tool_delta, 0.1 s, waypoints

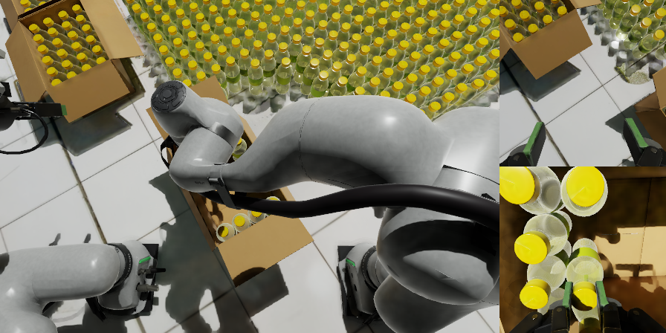R -165 759 260, 0 100 0, 48 1 -88, 30. L -488 527 295, 0 88 48, 100 0 0, 91. Camera 929, -4 96 28, 100 4 0

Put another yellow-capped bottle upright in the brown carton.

R501500502499501500508
